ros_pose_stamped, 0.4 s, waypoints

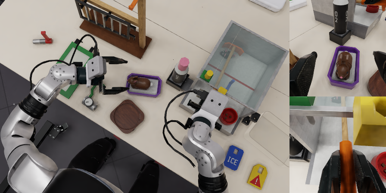R 388 -105 104, 81 6 -58, 6 -100 -1, 17. L 322 142 104, 58 -77 -26, -80 -60 0, 77. Camera 145 -36 849, 20 12 -97, 52 -85 0
right_pose: {position: {x: 0.3877, y: -0.1054, z: 0.1037}, orientation: {x: -0.890, y: -0.026, z: -0.456, w: 0.018}}
right_gripper: {position: 0.0169}
left_pose: {position: {x: 0.3224, y: 0.1418, z: 0.1043}, orientation: {x: 0.709, y: -0.354, z: 0.546, w: 0.271}}
left_gripper: {position: 0.0766}

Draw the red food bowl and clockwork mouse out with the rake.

right_pose: {position: {x: 0.3630, y: -0.1229, z: 0.1055}, orientation: {x: -0.885, y: -0.083, z: -0.457, w: 0.041}}
right_gripper: {position: 0.0000}
left_pose: {position: {x: 0.3225, y: 0.1420, z: 0.1043}, orientation: {x: 0.709, y: -0.354, z: 0.546, w: 0.270}}
left_gripper: {position: 0.0762}
